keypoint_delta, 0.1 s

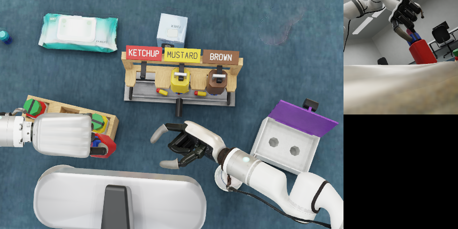R -25 918 87, -94 -28 -20, -32 50 81, 57, tips -21 88 128, -33 140 146, -32 81 87, -42 81 67, -56 83 55. L -171 878 99, 28 96 -8, 95 -29 -15, 34, tips -3 93 121, 13 128 146, 18 80 84, 35 78 77, 50 82 63. Camera 1124, 0 98 18, 100 0 0

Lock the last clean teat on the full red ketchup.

R499489511504525471497514490t500500500i500499500 L519498487483503505550486499t500500500i500500500
